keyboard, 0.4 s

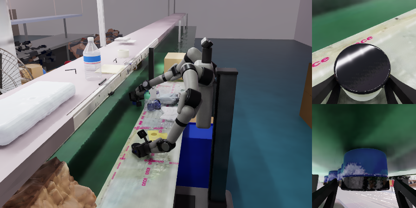R -177 793 2287, -21 70 68, -96 0 -29, 76. L -109 816 1449, -66 44 61, 68 -1 73, 56. Camera 834, 0 34 94, 100 0 0

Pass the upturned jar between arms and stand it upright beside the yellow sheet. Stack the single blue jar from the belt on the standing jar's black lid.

R> a1 x31 L> a1 f3 w1 x11
